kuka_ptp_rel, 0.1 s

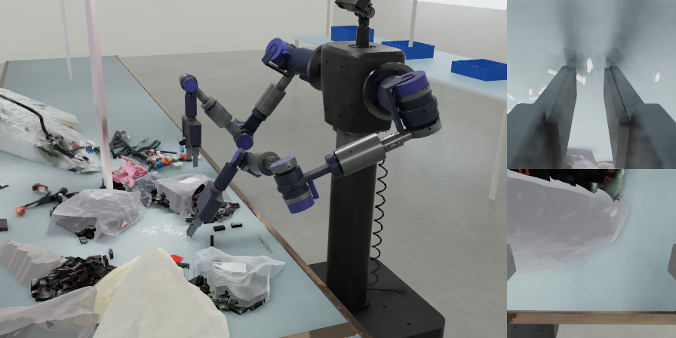R joints 119 -70 -68 -105 12 138 -5, 421 -467 123, 1 0 -100, 1 -100 0, 90. L joints 23 90 9 -72 -36 71 88, 542 -35 21, 53 -11 -84, 20 98 0, 16. Camera 941 1674 883, -32 -88 -34, -94 34 0

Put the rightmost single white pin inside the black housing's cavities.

L: PTP_REL {A1 0.11, A2 0.14, A3 0.10, A4 0.30, A5 0.06, A6 -0.17, A7 -0.02}
L: GRIP(14.3)
